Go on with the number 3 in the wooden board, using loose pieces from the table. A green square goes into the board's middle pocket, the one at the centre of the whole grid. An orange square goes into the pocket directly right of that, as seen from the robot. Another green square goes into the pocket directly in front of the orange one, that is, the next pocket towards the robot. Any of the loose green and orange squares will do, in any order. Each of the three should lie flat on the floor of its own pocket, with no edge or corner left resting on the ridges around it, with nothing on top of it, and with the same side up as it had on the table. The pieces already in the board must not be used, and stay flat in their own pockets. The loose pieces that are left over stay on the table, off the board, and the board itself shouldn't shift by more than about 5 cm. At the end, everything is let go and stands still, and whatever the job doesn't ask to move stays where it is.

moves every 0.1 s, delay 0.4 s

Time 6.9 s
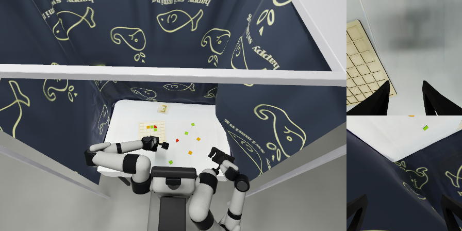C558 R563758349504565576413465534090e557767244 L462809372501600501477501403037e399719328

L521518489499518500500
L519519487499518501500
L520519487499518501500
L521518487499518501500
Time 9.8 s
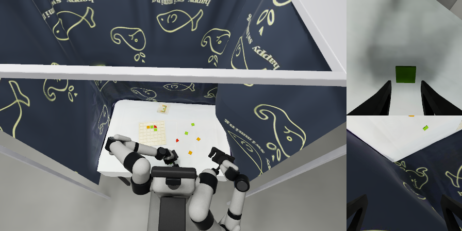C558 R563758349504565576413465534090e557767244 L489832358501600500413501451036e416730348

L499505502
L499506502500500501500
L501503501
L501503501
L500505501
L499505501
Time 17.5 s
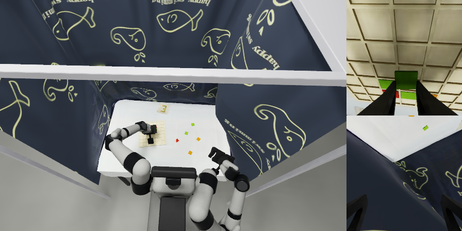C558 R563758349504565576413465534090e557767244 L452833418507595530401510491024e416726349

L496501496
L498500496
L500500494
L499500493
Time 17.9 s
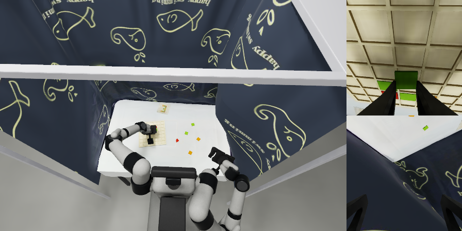C558 R563758349504565576413465534090e557767244 L451833419508595531401511491024e416726349

L499501493
L499501495
L499501496
L499501496
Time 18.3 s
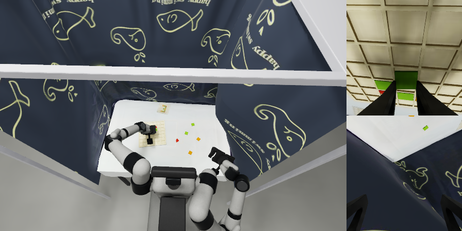C558 R563758349504565576413465534090e557767244 L450833418508595531401511491024e416726349

L500501497
L500501498
hold
hold
L500500499499500500514
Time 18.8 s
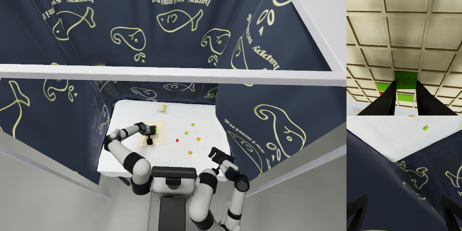C558 R563758349504565576413465534090e557767244 L450833417508595530401511491024e415725348

L500499499499500500508
L499498500
L500496500
L500491501500500500505
L501486501500500500505
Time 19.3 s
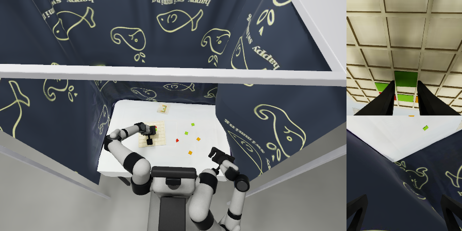C558 R563758349504565576413465534090e557767244 L450833417507595530401510491030e415725348

L501484499497500502500
L501485497494500505500
L502486498492500506500
L505486499492499505500
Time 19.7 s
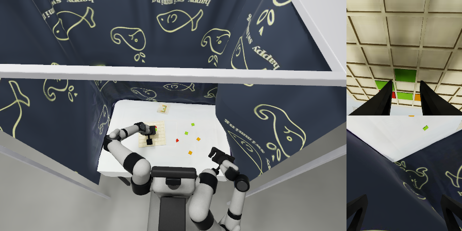C558 R563758349504565576413465534090e557767244 L450832417507595530401510491034e415724348

L504490502496499503500
L502493506
L500497504
L500498503
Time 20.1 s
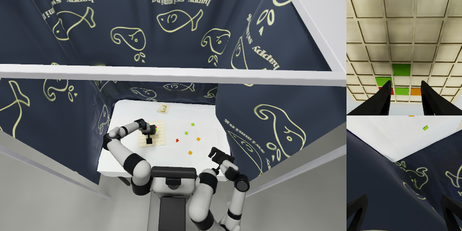C558 R563758349504565576413465534090e557767244 L449827413499598519400500490036e416720348

L500498503
L500498503
L501498503
L501499502
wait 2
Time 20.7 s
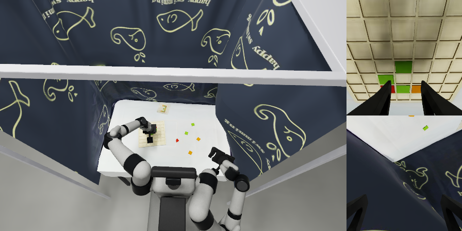C558 R563758349504565576413465534090e557767244 L450825414497598518401499490036e417719349

hold
L514500494499503500500
L528500488498506500500
L532500486498507500500
L534501484498508499500
L532502483498507500500
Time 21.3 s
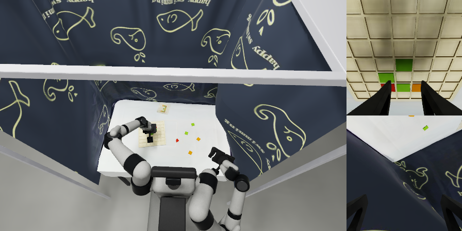C558 R563758349504565576413465534090e557767244 L450825414497598519401499490036e417719349

L534501483498507501500
L525501488499505500500
L526501488499506499500
L527501486498506500500
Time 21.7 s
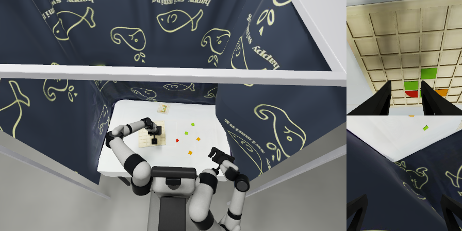C558 R563758349504565576413465534090e557767244 L461825409499599516400499499036e419719351

L534502482497508501500
L528501487498506500500
L525501487499505500500
L527501484498506501500
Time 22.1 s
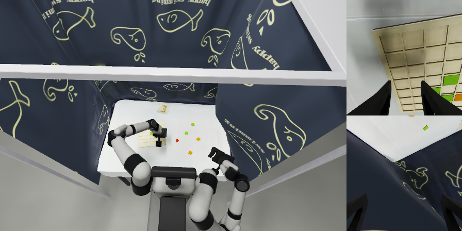C558 R563758349504565576413465534090e557767244 L471825404500599514400499506036e422720352

L535501480497508500500
L528501486498506499500
L525501486498505500500
L527502484498506501500
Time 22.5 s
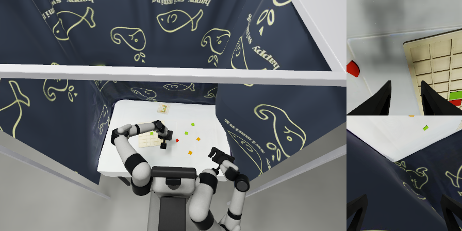C558 R563758349504565576413465534090e557767244 L482825399499599511401497514036e426721355

L537502480498508500500
L527502484498506499500
L524502485497506499500
L527502484497506500500
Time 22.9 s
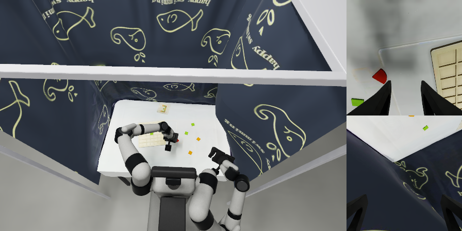C558 R563758349504565576413465534090e557767244 L492825395500599510402498521036e430722357

L536502480497508500500
L526501486498505500500
L523502489498505500500
L525504488498506501500
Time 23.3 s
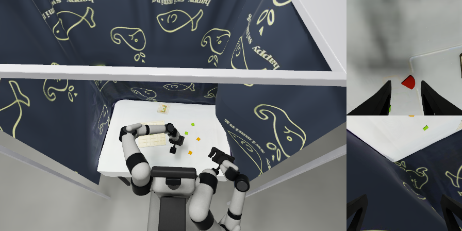C558 R563758349504565576413465534090e557767244 L502825389501600507404498529036e435724359

L533504484498507500500
L528502485498505499500
L519505490499504500500
L514508492499503501500
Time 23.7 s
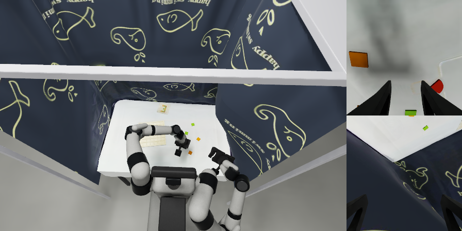C558 R563758349504565576413465534090e557767244 L513826384500600505407499537036e442727362

L514508492499503500500
L514506491498504500500
L510505494499503500500
L508504497
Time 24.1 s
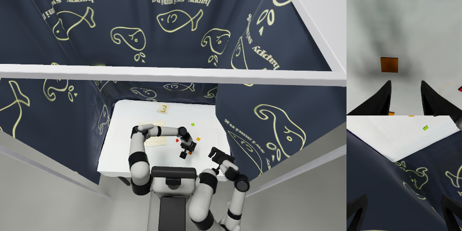C558 R563758349504565576413465534090e557767244 L522827379501600502410500543036e449730363

L507504497500502500500
L503505499
L501506500
L500507500
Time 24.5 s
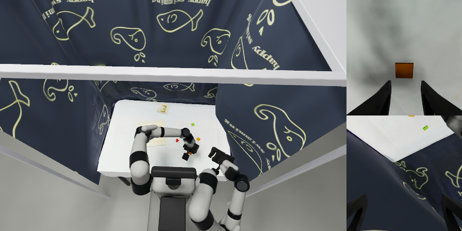C558 R563758349504565576413465534090e557767244 L527829375501600500412501547036e453733364

L500507500
L500506499
L500504499
L500503499
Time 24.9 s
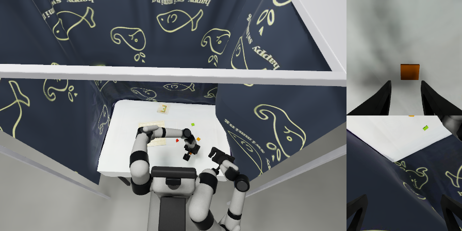C558 R563758349504565576413465534090e557767244 L528830375500600500412500548036e455734364

L500502499
L500502498
L500502498
L501502499
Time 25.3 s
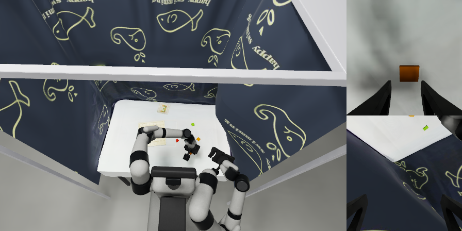C558 R563758349504565576413465534090e557767244 L528831376500600500412500547036e455735363

L500502498
hold
hold
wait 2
L499503502
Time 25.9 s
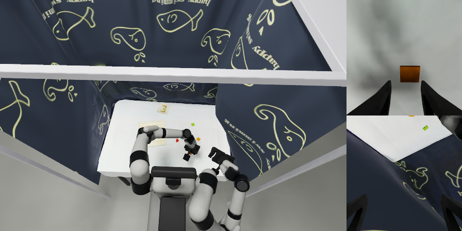C558 R563758349504565576413465534090e557767244 L528832376501600500412500548036e455735363

L499505503
L499505504
L499504503
L500504502
L500505501
L500505500
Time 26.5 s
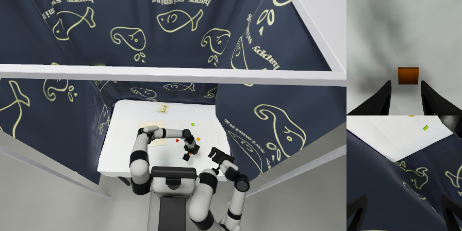C558 R563758349504565576413465534090e557767244 L528833376501600500412500548036e455736363

L500504500
hold
hold
hold
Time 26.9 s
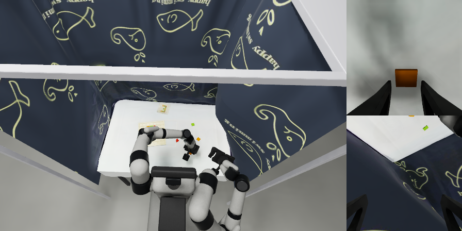C558 R563758349504565576413465534090e557767244 L528835377501600500412501548036e456737363

hold
L500500500500499500482
L500500500500499500482
L500500500500500500490
L500500500500500500495
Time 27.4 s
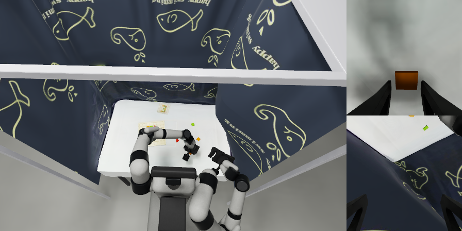C558 R563758349504565576413465534090e557767244 L528836377501600500412501548036e456738363

L500500500500500500495
L500500500500500500495
L500500500500500500505
hold
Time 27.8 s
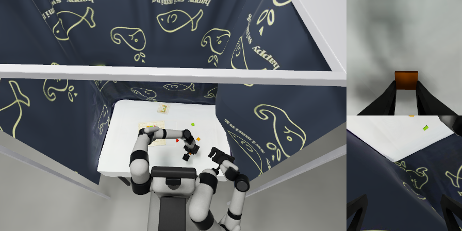C558 R563758349504565576413465534090e557767244 L528836377501600500412501548024e456737363

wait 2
L500492500
L500485500
L501487500
L499494502
L499497502
L500497501
L500497501
L501498501
hold
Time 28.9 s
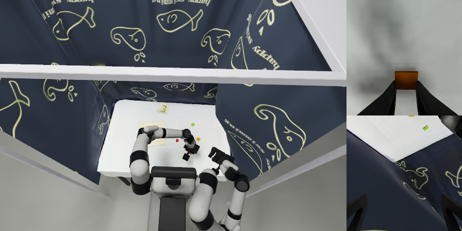C558 R563758349504565576413465534090e557767244 L528833376501600500412501548024e455736363

hold
hold
L489489507502497500500
L477480513503494499500
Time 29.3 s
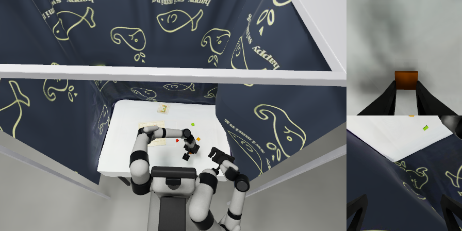C558 R563758349504565576413465534090e557767244 L528832377501600500412500548024e454735363

L467483521504492499500
L463492524504491499500
L466497520504492498500
L468499518504492497500
L467500519504492498500
L465502518503492498500
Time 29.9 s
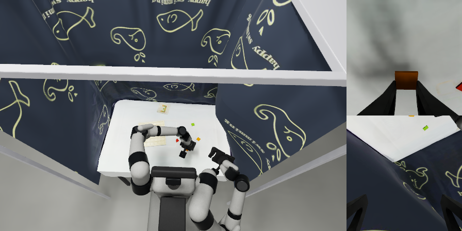C558 R563758349504565576413465534090e557767244 L519826382501600504409500542024e447729363

L465502518504493498500
L465502519504493498500
L465502518504493498500
L466502518504492498500
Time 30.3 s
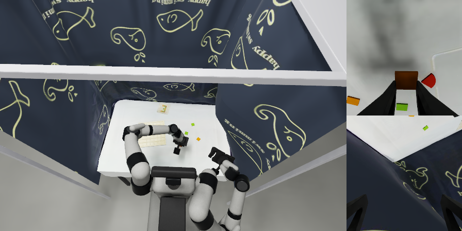C558 R563758349504565576413465534090e557767244 L506825390505599509404502529024e436725360

L465502518504492499500
L466502517504493499500
L466502518504493498500
L464502519504492498500
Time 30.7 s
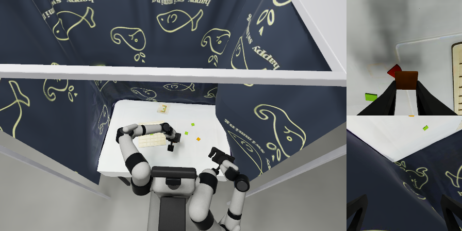C558 R563758349504565576413465534090e557767244 L495825397507599514402504520024e430723357

L463502521504491499500
L463503520504492499500
L466503521505492498500
L466504519504492498500
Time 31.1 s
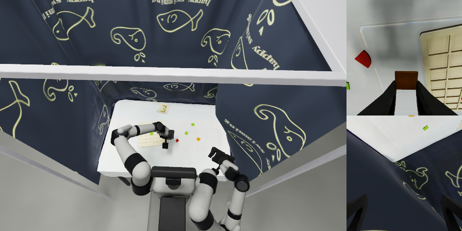C558 R563758349504565576413465534090e557767244 L483825404508598519401506511024e424722354

L477504511502495499500
L482505509502496499500
L484506510502496498500
L482507510503496499500
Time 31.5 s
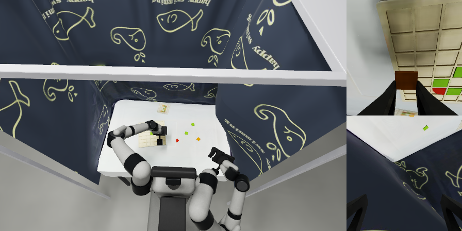C558 R563758349504565576413465534090e557767244 L470825412508596525400508500024e420721351

L482506508502497500500
L486506506501498499500
L490504506501498499500
L494506503
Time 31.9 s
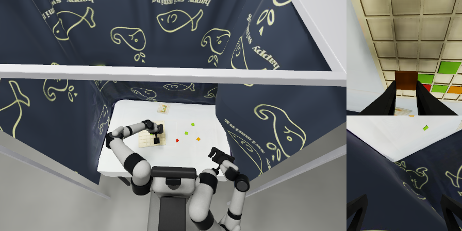C558 R563758349504565576413465534090e557767244 L464826416508596528401510494024e418722350

L497508500
L498509500
L498508501
L499508502
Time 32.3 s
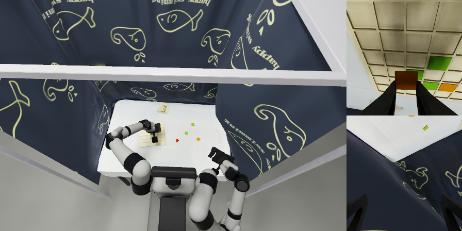C558 R563758349504565576413465534090e557767244 L460827419508595530401511491024e418723350

L500507502
L500505501
L500503501
L500502502
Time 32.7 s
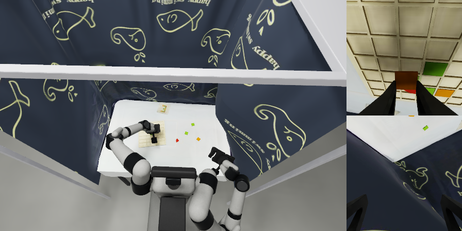C558 R563758349504565576413465534090e557767244 L458830418507595529401510490024e418724350

L500502501
L500502501
hold
hold
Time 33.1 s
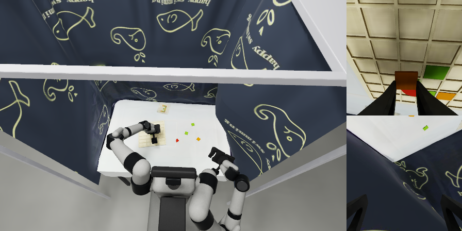C558 R563758349504565576413465534090e557767244 L459831419507595529401511490024e418725350

hold
hold
L499505500
L499509500500501500500
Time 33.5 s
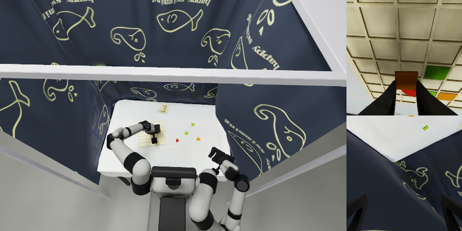C558 R563758349504565576413465534090e557767244 L459831419507595530401511490024e418726350

L500507499
L499503497
L497502496
L497502495
L495501496
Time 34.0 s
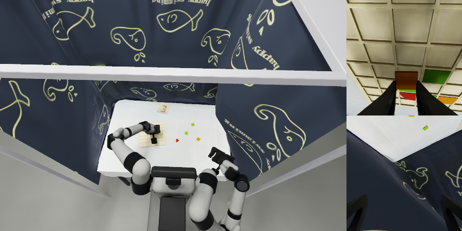C558 R563758349504565576413465534090e557767244 L458833419507595530401511491024e419727351

L494501496
L496500495
L498499494
L500500493
